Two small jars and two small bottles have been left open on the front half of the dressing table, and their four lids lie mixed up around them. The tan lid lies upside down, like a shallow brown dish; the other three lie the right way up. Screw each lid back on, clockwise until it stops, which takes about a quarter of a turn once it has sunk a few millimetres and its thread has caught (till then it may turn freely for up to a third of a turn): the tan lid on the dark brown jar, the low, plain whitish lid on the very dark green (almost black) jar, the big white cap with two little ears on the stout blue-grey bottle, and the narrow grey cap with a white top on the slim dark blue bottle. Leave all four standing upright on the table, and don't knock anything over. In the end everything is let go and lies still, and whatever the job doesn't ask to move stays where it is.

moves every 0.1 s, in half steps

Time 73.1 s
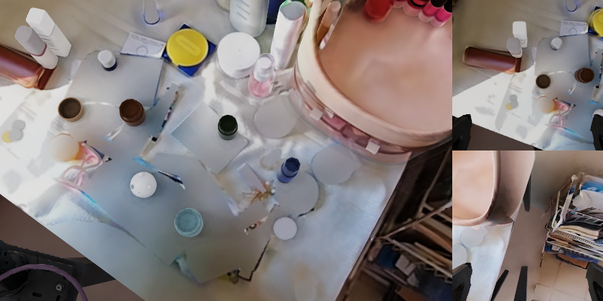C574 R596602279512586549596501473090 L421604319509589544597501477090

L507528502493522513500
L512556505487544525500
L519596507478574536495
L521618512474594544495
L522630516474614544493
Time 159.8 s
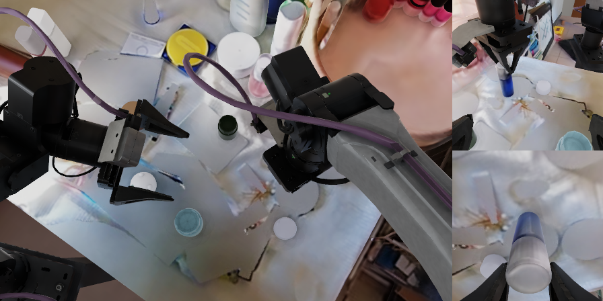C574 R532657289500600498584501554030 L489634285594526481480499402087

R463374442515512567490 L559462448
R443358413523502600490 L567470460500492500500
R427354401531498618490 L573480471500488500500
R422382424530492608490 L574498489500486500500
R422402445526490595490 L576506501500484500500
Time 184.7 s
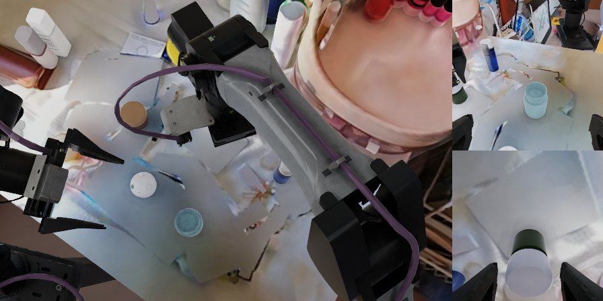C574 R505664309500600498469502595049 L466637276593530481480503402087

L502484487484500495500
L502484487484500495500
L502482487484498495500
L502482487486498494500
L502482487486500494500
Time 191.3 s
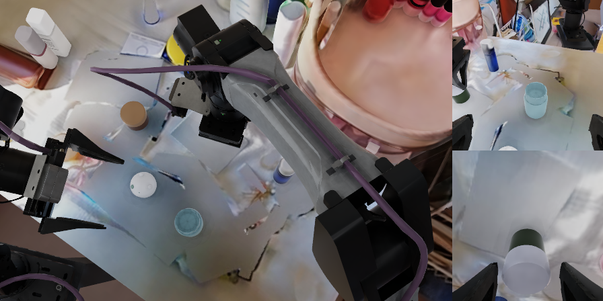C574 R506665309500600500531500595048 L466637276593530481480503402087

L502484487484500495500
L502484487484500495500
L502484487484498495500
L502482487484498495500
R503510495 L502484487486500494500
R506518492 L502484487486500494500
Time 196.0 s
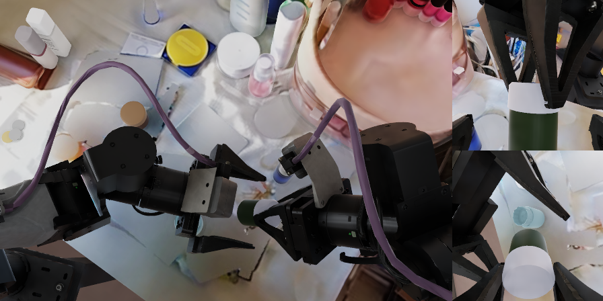C574 R517631269432572515569557544037 L516633270595524480481494402087

R495504506 L506494500
R494504506
R493504504
R493504504
R494504506
R495504506
R494504506
R493504504
R493504504
R494504506
R494504506
R493504504
R494504506
R494504506 L500500500500500500460
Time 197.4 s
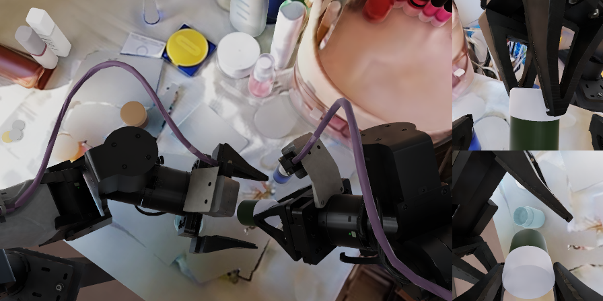C574 R517631269432572514569557544037 L517632270595523481482493402078

R495504506 L500500500500500500460
R493504504 L500500500500500500460
R493504504 L500500500500500500460
R493506504 L500500500500500500461
R495506504 L498502501502500499464
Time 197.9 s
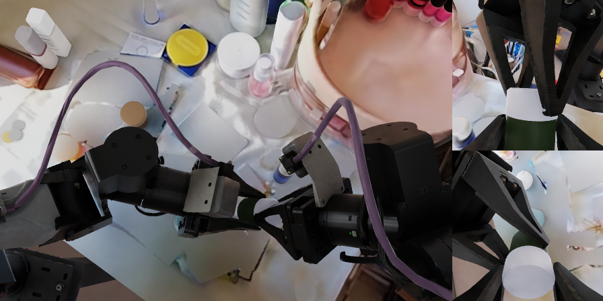C574 R517631269432572515569557544037 L517632269595523480481493402037

R495506504 L498502501502500499464
R495506504 L498502501502500499464
R495506504485510505490
R495506504473524507490
R492504502461536510490
R492504502453544511490
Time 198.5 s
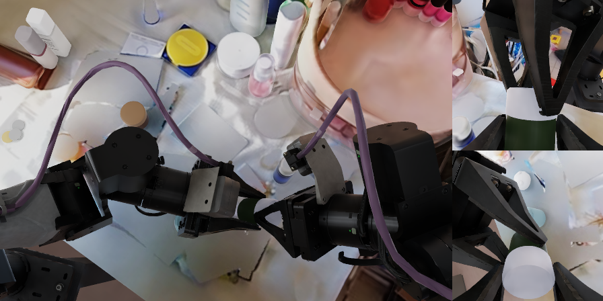C574 R518631269432572515572561532037 L517632269595523480481492402037

R493504504449548512490
R493504504447552512490
R493504504445552513490
R493504504445552513490
R493504504445552513490
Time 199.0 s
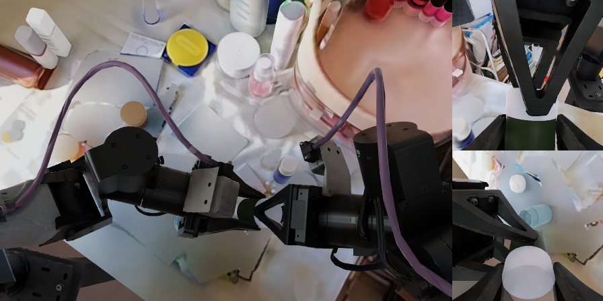C574 R518631269432572515572569498037 L517632269595523480481493402037

R493504504445554513490
R493504504443554514490
R494504506442558514490
R500500500500500500490 L500500500500500500490
R500500500500500500490 L500500500500500500490
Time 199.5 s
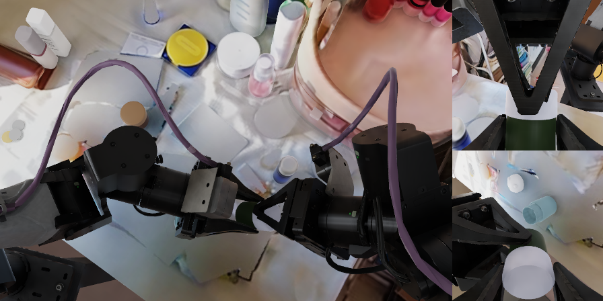C574 R517631269431571513566569471037 L516632268595522477479491403036

hold
hold
R500500500512488498490
R500500500523476495490
R499500498510490497490
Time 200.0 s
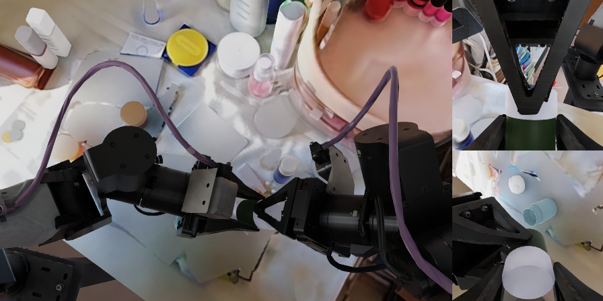C574 R517631269431571514567570475037 L517632269595522478479493402036

R499502496492506500490
R499502496476522503490
R499502496464534505490
R499502498454544508490
R499502504448554508490
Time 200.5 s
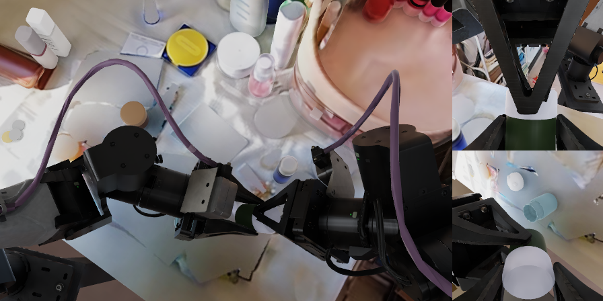C574 R517631268431571512565569467037 L516632267594522475477488403036

R500502506440562510490 L502502508506496500490
R500500500500500500490 L500500500500500500490
R500500500500500500490 L500500500500500500490
hold
hold
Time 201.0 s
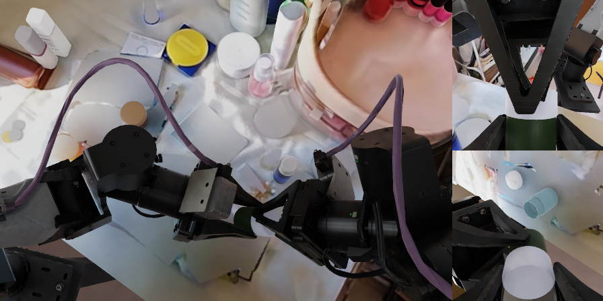C574 R517631267430571511561567458037 L516632267594521472475486404036

hold
L500500500500500500540
L500500500500500500540
L500500500500500500540
L499500498500502500515
L499502498500502500511
